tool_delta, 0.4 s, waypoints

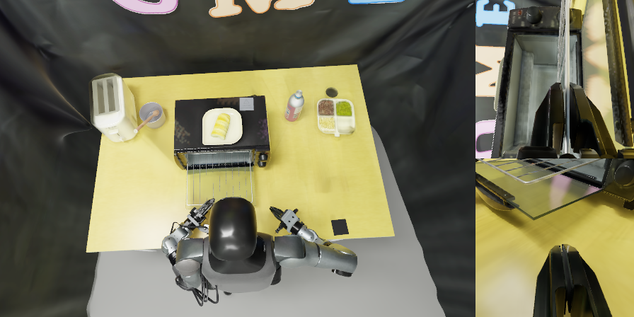R 122 1098 182, -71 27 65, 67 0 74, 0. L -108 1069 210, 67 1 74, 0 100 0, 4. Camera 1149, -1 94 34, 100 1 0

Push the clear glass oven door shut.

R500500500 L504500497499500500496
